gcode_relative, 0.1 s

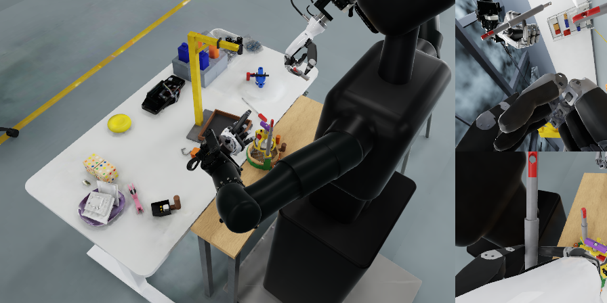R 269 -91 361, -59 53 -61, 81 47 -36, 14, tips -15 126 190, -16 168 199, -26 128 150, -48 134 143, -69 139 137. L 321 118 319, 30 -90 31, 42 -17 -89, 27, tips 57 132 192, 60 181 201, 60 135 146, 80 139 136, 101 145 128. Camera -145 775 1143, 40 -48 -78, -77 -64 0

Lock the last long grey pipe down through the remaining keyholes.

T1 G91 G1 X0.0 Y0.0 Z0.0 A0.0 B0.0 C0.0 S0.0
T2 G91 G1 X0.9 Y-3.5 Z5.0 A1.2 B-3.4 C-1.3 S29.9
